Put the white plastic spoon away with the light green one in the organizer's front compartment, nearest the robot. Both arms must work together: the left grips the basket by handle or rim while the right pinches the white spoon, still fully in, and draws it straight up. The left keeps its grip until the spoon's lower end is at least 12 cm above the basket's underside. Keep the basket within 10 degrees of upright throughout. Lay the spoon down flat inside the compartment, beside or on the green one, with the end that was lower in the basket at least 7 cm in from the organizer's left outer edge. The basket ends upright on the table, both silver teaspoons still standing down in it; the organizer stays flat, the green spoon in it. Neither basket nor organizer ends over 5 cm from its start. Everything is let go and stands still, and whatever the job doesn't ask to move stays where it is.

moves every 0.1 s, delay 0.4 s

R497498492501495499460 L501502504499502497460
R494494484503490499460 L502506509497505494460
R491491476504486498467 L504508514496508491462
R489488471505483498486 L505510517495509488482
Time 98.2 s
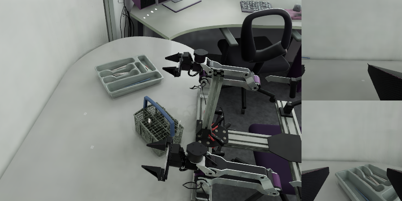C546 R517710526402501521521497598088 L492710379402496522522498598088

R491491467505480498495 L507510519495510488493
R495494468505481497500 L508509520495512488500
R500497469505482497500 L509509520495513488500
R503497467505481498500 L510508518495511488500
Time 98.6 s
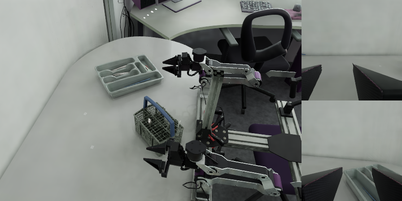C546 R514709519400504506506493600044 L493711382404504528528499596040

R506501468505481498500 L512508518495512489500
R508502467505481497500 L514507518495513490500
R509503468504481497500 L514506516494512491500
R510502467504480497500 L515505517494513491500
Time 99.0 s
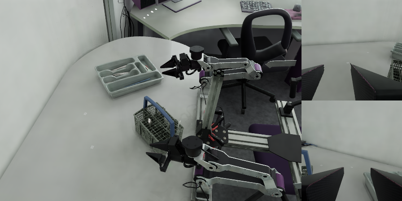C546 R512708506402508480479487597042 L496714389411520541542500591036

R511504468505481497500 L516505516495514491500
R512505467505481497500 L517505515494514491500
R512505466505480497500 L517504512494513492500
R513505466505480497500 L518503513494514492500
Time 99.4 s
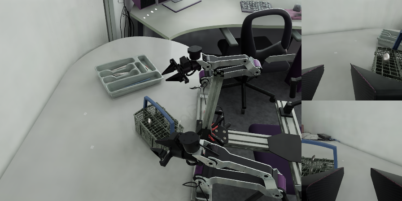C546 R515710493411514456454482587042 L501716396422533552556501583036

R513506467505480496500 L518503511494513493500
R514506467505480496500 L519502511494514493500
R513506467505480496500 L520501510494514494500
R514506467505480496500 L519500509494514494500
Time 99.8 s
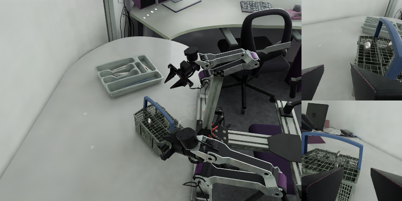C546 R519713480426522436433479571042 L507717402436545563571501571036

R513506467504480496500 L520500509495515495500
R512505469504481497500 L518499507495514495500
R507502479503488499500 L512500504497509496500
R506500482502490499500 L510499504498507497500
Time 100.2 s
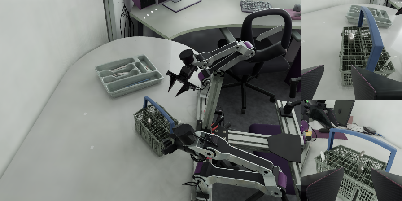C546 R525716467447530421415478549042 L514717406452554569583502556036

R507500482502489500500 L511500503497508498500
R507500483502490499500 L512499504497508498500
R505499485501492499500 L510500503498506497500
R504498489501494500500 L507500502499505498500
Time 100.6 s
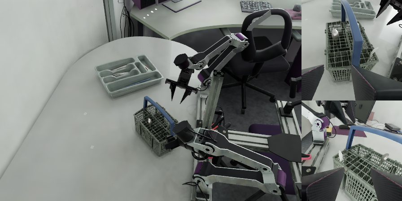C546 R529720457466537414406481529042 L520716408465559572591501542036

R503499491501494501500 L505501501499504498500
R503498491500494501500 L505501501498503498500
R504498491500495500500 L505501501498503498500
R504498491501495500500 L506500502499504498500
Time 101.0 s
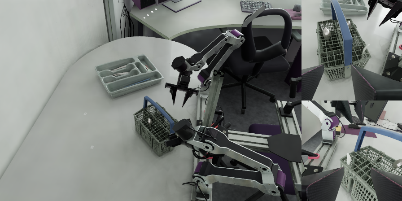C546 R531721452476540411403483518042 L523715410472562574594502534036

R504498491501494501500 L506501501499504498500
R503498493500496500500 L505501501499503498500
R502498496 L503501500
R501497497 L503501500
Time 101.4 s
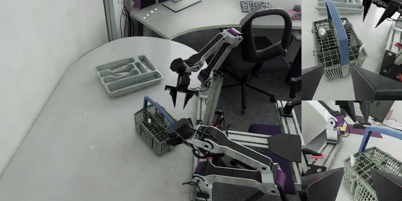C546 R532721449482541411402483512042 L524715410476563574595502530036

R501496497 L502501500
R502496498 L502502500
R502497498 L502502501
R501497498 L502502500
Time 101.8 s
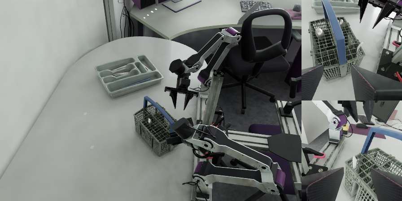C546 R533722447484542410402483509042 L525715410478564574596501528036

R500498499 L501501500
hold
hold
hold
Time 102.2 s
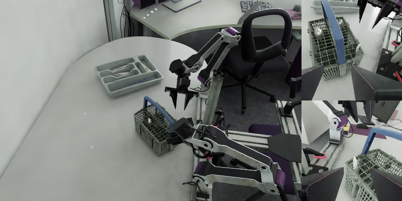C546 R533722447485542410402483508042 L526715410479564574596501527036

hold
R499505494 L498506506
R498510487 L496513513
R498517482 L495520519500500499500
R499521482502500499500 L495522520
R500517488 L497517514
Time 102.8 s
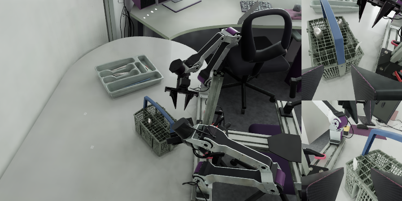C546 R533721446485541410402482508042 L526715411479564574596500527036

R500515490 L498514512499501499500
R499512489 L497512512500499499500
R500513490 L497512511
R500511492 L498511509
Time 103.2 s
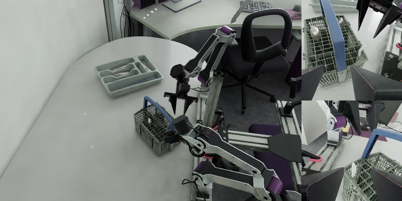C546 R532725440485540410402481508042 L524721417479564574596499528036

R499509494 L498508507
R499508495 L498507506500500499500
R499507495 L498506506
R499506495 L498506506
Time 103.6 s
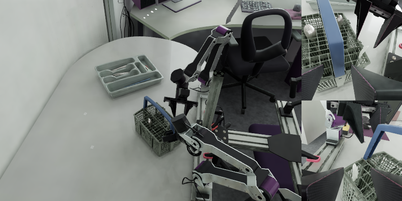C546 R531728436486540410402482507042 L522726421479564574596498529036

R499506495 L498506506
R499505496 L498505505
R499503498 L499503502
R498501499
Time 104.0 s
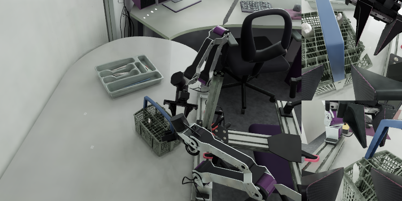C546 R531730433486541410402482507042 L522728424480564574596497529036

R498500500
hold
hold
hold
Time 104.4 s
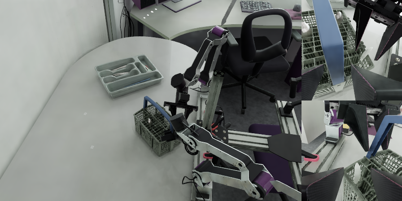C546 R532731432486542410402483507042 L522729425480564574596496529036

hold
hold
R500500500500500500460 L500500501500500500464
R500500500500500500460 L500500501500500500464
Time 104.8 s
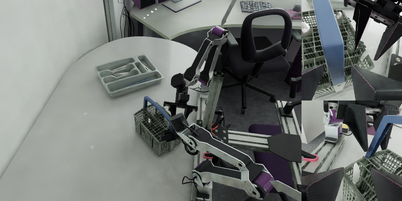C546 R531731432486542410402482507042 L521729425480564574596497529036

R500501500500500500473 L500500500500500500479
R500501500500500500493 L500500500500500499484
R501501500501499500494 L500500500500500499484
R500501500501499500495 L500500500500500500484
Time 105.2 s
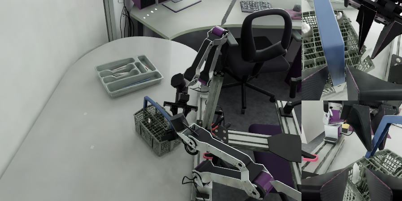C546 R531731432486542410402482508017 L521729425480564574596497529019

R500500500500499500495
hold
hold
hold
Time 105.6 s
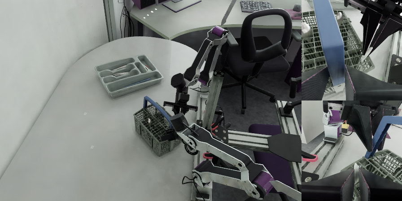C546 R531731432485542410402482508005 L521729425480564574596497529017

hold
R500493501
R501486502
R502474504
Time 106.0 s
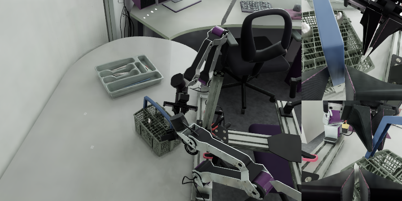C546 R531731432486542410402482507005 L521729425480564574596497529017

R502462505
R502457505
R502458506
R503457506
R504457506
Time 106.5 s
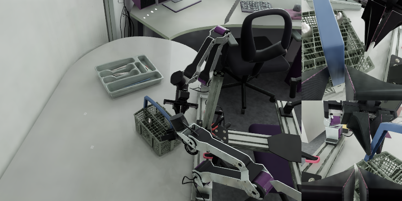C546 R531727433486543411402483507004 L522729425480564574596496529017

R504461505
R504464505
R501478504
R499489502
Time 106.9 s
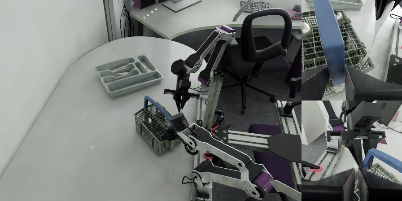C546 R531712435486543411402483507004 L522729425481564574596496528017

R500498502
R501499502
R501499502
hold
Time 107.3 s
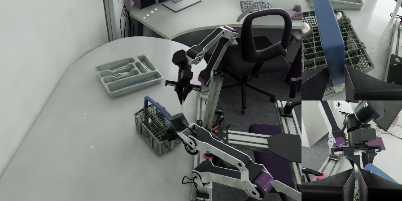C546 R532701436486542410402482507004 L522729425480564574596496528017

hold
hold
hold
hold
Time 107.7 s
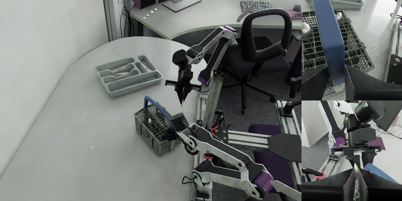C546 R532701436486542410402482507004 L522729425480564574596496528017

hold
R497501508500504498496 L500500500500500500534
R494500516501507496496 L500500500500500500534
R491501527501511494496 L502500501500501499526
R488500533501513492496 L502500501500501499506
R488500535501514491496 L502499500
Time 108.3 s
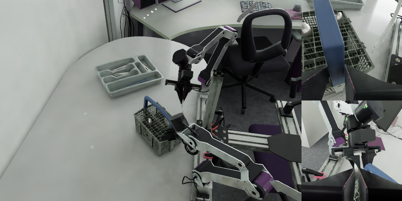C546 R532701437486542410402482507003 L521729425480564574596497529020

R487500535501514491496 L502498499
R487500535500514492496 L503496497
R487500535501514493496 L502494495
R487501535501514493496 L502491494
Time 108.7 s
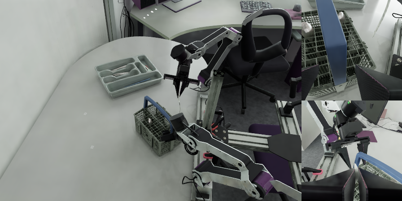C546 R528702448477545414403491521003 L521730425479564574595497530049

R487500535501514492496 L501490493
R487501535501514492496 L501489492
R487501535501514492496 L502488491
R487503535501514492497 L502488490
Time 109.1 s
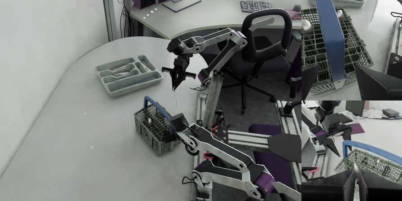C546 R523703462467550420408503539003 L522729423481565573596496529049

R487504535501514491496 L502487490
R487504535501514491496 L502487490
R487504536501514491496 L502487491
R487504536501514491496 L502489492
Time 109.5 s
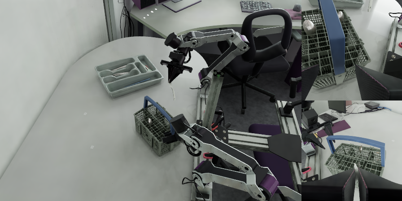C546 R518704476458555428418512556003 L523726420481566573596495529049

R487505536501514491496 L502490492
R487505536502514491497 L502491493
R487506537502514491497 L501492494
R487506537502514491497 L500494496
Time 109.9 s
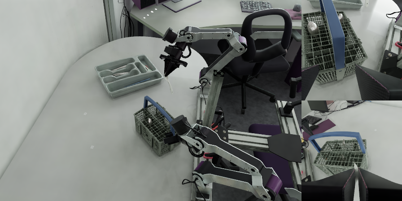C546 R514706491453561437432520570003 L524722416481565573596496529049

R488506538502514490497 L500496498
R488506537501514490497 L501497499
R487506537501515491497 L501498499
R488507537501514491497
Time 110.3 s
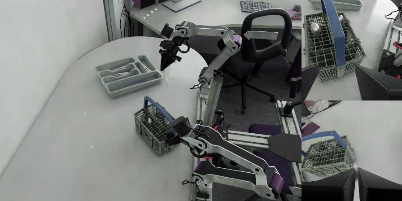C546 R509708505449568447449526582003 L525720414481565573596496529049

R489506537501514491497
R488507538501514490497
R488507537502514490497
R488507537502514491497
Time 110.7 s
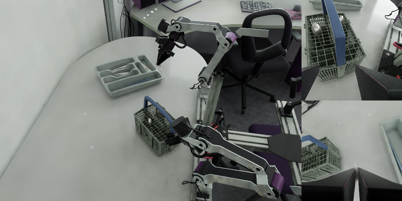C546 R504710520449575458469530590003 L525719413480565573595496529049

R489507537501513491497
R489507537501513491497
R488508538501514490497
R488509537502514490497
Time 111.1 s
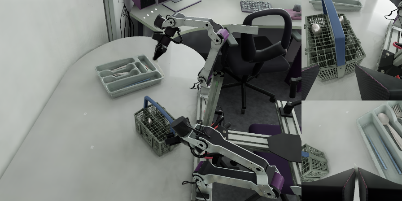C546 R500713535451581469491531595003 L525719413480565573596496529049

R488509537502514491497
R489509536501513491497
R489510537501513491497
R489512537501514491497
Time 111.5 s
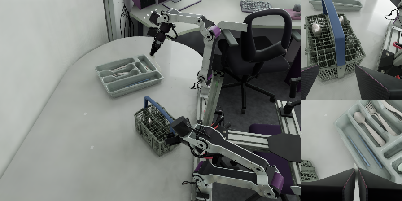C546 R497716549457588479513529595003 L525719413480565573596496529049

R489513537502514491497
R489515536502513490497
R489515533501512491497
R492512522500508494497
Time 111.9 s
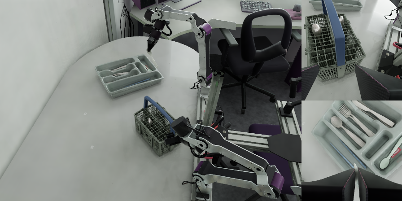C546 R493719563464593487534526591003 L525719413480565573596496529049

R494510519501507495497
R495510518501507495497
R495508518501506496497
R497509516501506495497
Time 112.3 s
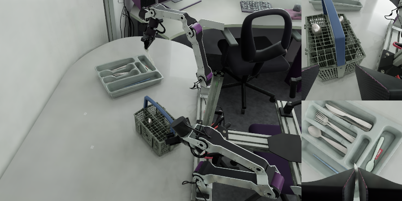C546 R490724576474596493551520584003 L525719413480565573596496529049

R498506511501504497497
R497505509501503498497
R498504509501504497497
R498505509501504497497
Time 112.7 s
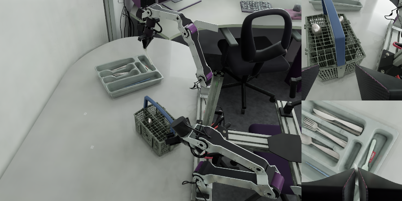C546 R489727583479598496559516579003 L525719413480565573596496529049

R498506509501503497497
R498506509501503497497
R498505508501503498497
R499503505
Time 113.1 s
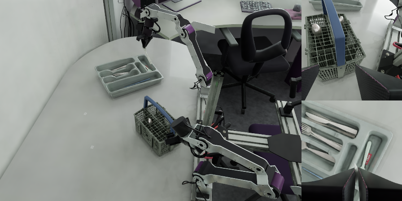C546 R488728586481598498563514576003 L525719413480565573596496529049

R501502503
R501501502
R501501502
hold
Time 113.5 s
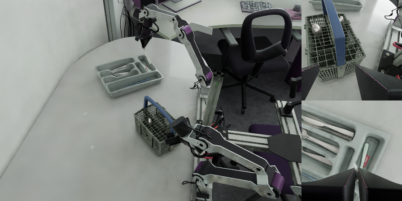C546 R487730588483599498565512575003 L525719413480565573596496529049

hold
hold
hold
hold
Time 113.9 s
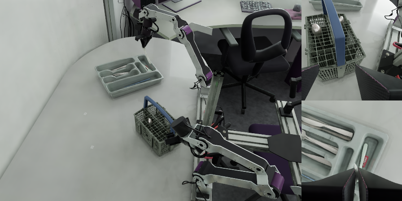C546 R488730589484599499566512574003 L525719413480565573596496529049

R502508504496501500497
R504516508493501500497
R506526512490502500497
R506530513489502501497
R504533510489502501497
R503534506490502501497
R499533502491501501497
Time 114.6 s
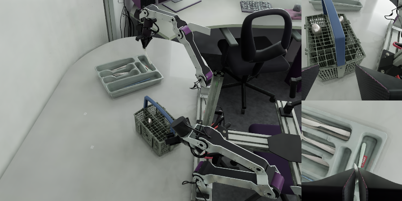C546 R489734591484599494567515572003 L525719413480565573596496529049

R496531501493501501497
R493526502495500501497
R491521502
R490517503
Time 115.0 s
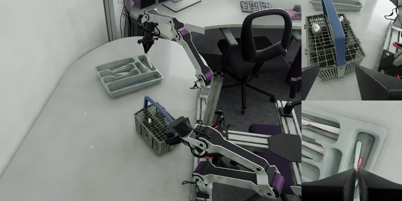C546 R491746594483597481570525567003 L525719413480565573596496529049

R489514502
R491509500
R491509500
R491510500
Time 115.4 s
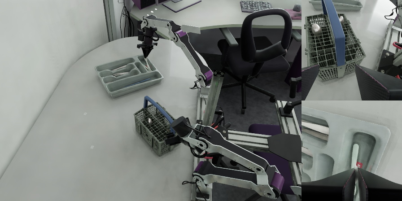C546 R490756595484596476571529565003 L525719413480565573596496529049

R490511499
R491511499
R492508498
R493508498
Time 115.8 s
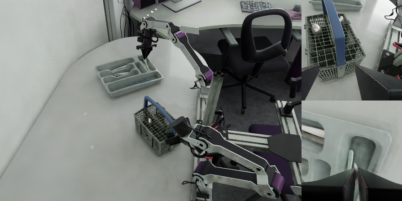C546 R489759596483595475571529564003 L525719413480565573596496529049

R492509498
R492508498
R494507498
R495504498
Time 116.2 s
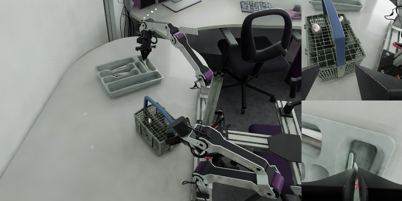C546 R487761596483595476571529564003 L525719413480565573596496529049

R495503498
R495503498
R495503498
R496502498
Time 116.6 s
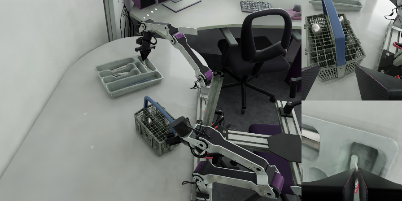C546 R486763596483595476571529564003 L525719413480565573596496529049

R498501498
hold
hold
hold
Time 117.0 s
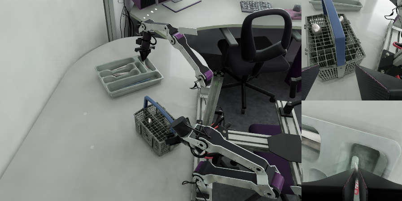C546 R486763596482595476570529565003 L525719413480565573596496529049

hold
R499500499500500500514
R498500499500500500511
R499494499500500500507
R501488501501501500500
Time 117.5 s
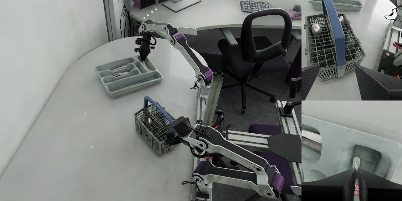C546 R485763596482595476570530565003 L525719413480565573596496529049

R503477502503501500500
R504469503503501499500
R505464503504501499500
R504465505505501500500
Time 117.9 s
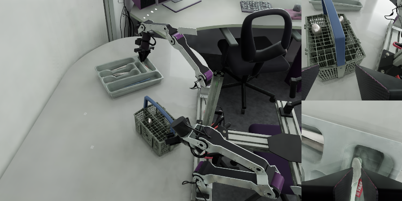C546 R484763595482595476570530565013 L525719413480565573596496529049

R505465504505501500500
R505465504505501499500
R505468503504501499500
R503470504504500500500
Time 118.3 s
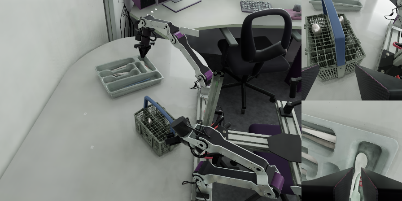C546 R485754596482596479570528566013 L525719413480565573596496529049

R503481503503500500500
R502491503
R503499501
R503500501
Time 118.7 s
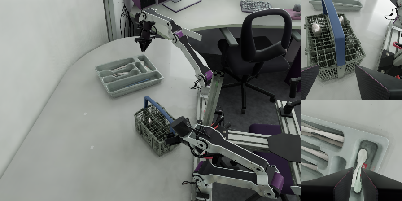C546 R486742597482597483570524567013 L525719413480565573596496529049

R504499501
R502499501
R502499500
hold
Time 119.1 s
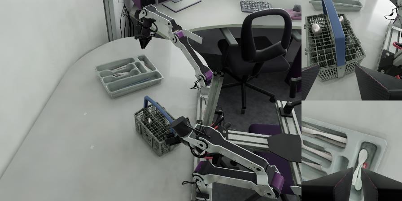C546 R486738597481597485570524567013 L525719413480565573596496529049

hold
hold
hold
hold
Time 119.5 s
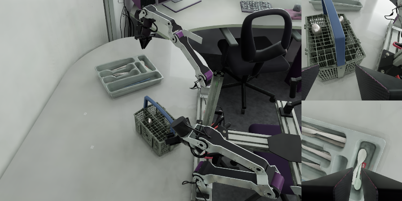C546 R487738597482597486570523567013 L525719413480565573596496529049

hold
hold
hold
hold
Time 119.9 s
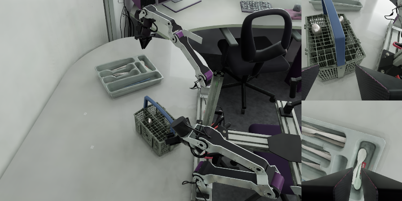C546 R487738597482597486570523567013 L525719413480565573596496529049

hold
hold
hold
